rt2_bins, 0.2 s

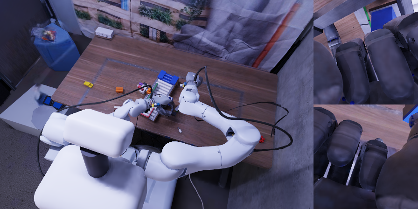R 592 -147 217, 24 17 -96, -91 38 -16, 45, tips -54 -136 241, -50 -192 241, -19 -136 143, 4 -133 146, 21 -137 140. L 436 -110 97, -5 -30 -95, 100 -9 -2, 14, tips -77 154 214, -77 178 215, -35 142 113, -14 142 110, 7 145 107. Camera -170 -242 1221, 48 18 -86, 34 -94 0

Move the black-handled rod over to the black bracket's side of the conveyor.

0 128 128 128 128 128 128 129 128 128 128 128 128 128 128 128 128 128 128 128 128 128 128 122 107 118 128 127 123 255 128 128 128 128 128 128 128 128 128 128 128 128 128 128 128
